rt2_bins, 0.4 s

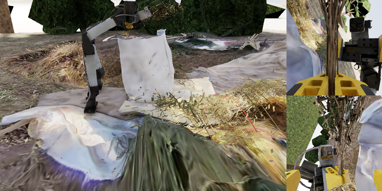R 312 -60 562, 33 94 -1, 40 -15 -90, 86. L 273 24 519, 49 -87 -3, -37 -24 90, 3. Camera 210 -1986 628, 7 95 -29, 100 -7 1

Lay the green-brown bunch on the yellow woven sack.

0 128 128 128 128 128 128 20 128 128 128 129 129 128 255
